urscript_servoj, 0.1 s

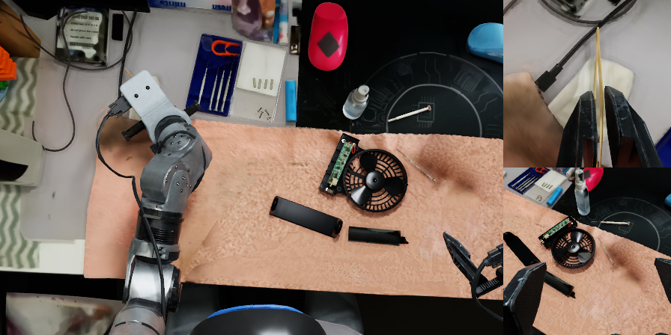R joints 28 -38 -71 -47 35 69 69, 159 -279 199, 74 33 -58, 37 -93 -5, 82. L joints -37 5 -6 17 -42 34 60, 396 154 29, 65 39 -65, 54 -84 3, 6. Camera 110 9 980, 17 -1 -98, -6 -100 0
servoj([0.4925, -0.6653, -1.2429, -0.8214, 0.6023, 1.2052, 1.1964]) # right
rq_move(0) # right
servoj([-0.6468, 0.0857, -0.1021, 0.3046, -0.7302, 0.5926, 1.0388]) # left
rq_move(237) # left

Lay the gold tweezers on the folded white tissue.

servoj([-0.6413, 0.0794, -0.1133, 0.3390, -0.7127, 0.5595, 1.0195]) # left
rq_move(255) # left
